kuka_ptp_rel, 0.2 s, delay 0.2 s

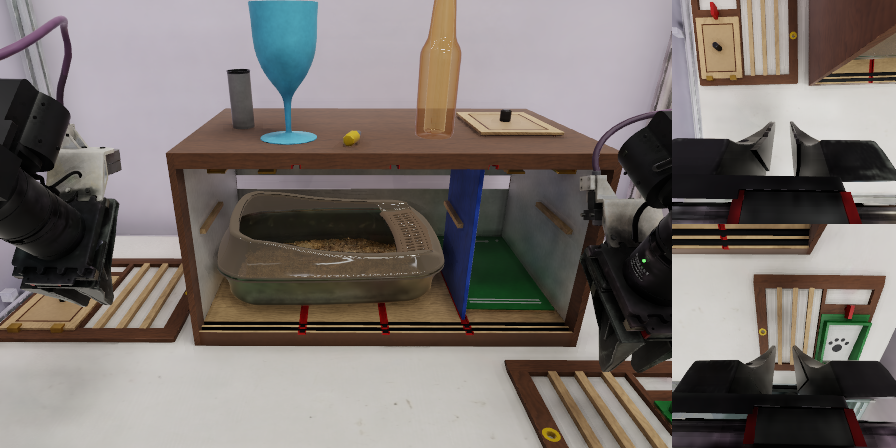R joints 8 65 46 -44 3 4, 241 -281 113, 48 2 -88, 5 -100 1, 27. L joints -4 65 45 -27 -3 -2, 302 296 145, 70 1 -72, -1 -100 -1, 26. Camera -145 6 425, 92 2 -40, 2 -100 0

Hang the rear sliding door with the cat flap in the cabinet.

R: PTP_REL {A1 -3.67, A2 2.41, A3 0.72, A4 -2.02, A5 -0.19, A6 -3.10}
R: GRIP(27.1)
L: PTP_REL {A1 3.13, A2 6.85, A3 5.55, A4 -2.03, A5 0.86, A6 1.76}
L: GRIP(26.1)
